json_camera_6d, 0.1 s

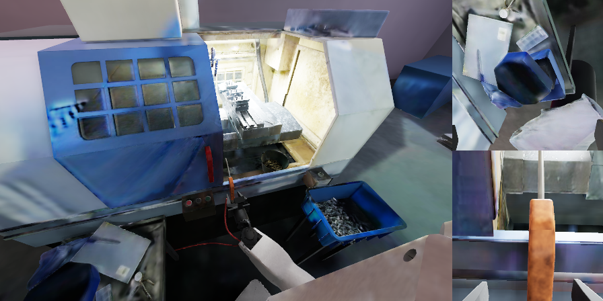R 34 222 767, -27 -62 74, 96 -19 20, 53. L -294 341 147, -19 49 85, -12 85 -51, 89. Base. Head -41 43. Camera 554, 0 -73 -69
{"right": {"position": [0.034, 0.222, 0.767], "rotation": [-0.023, -0.761, -0.648, 0.961, -0.195, 0.195], "gripper": 0.053}, "left": {"position": [-0.294, 0.341, 0.147], "rotation": [0.975, 0.199, 0.099, -0.121, 0.850, -0.513], "gripper": 0.089}, "base": [0.000, 0.000, 0.000], "head": [-0.721, 0.758]}

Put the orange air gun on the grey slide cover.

{"right": {"position": [0.034, 0.213, 0.790], "rotation": [-0.015, -0.747, -0.665, 0.969, -0.174, 0.174], "gripper": 0.053}, "left": {"position": [-0.294, 0.341, 0.147], "rotation": [0.975, 0.199, 0.099, -0.121, 0.850, -0.513], "gripper": 0.090}, "base": [0.000, 0.000, 0.000], "head": [-0.720, 0.758]}
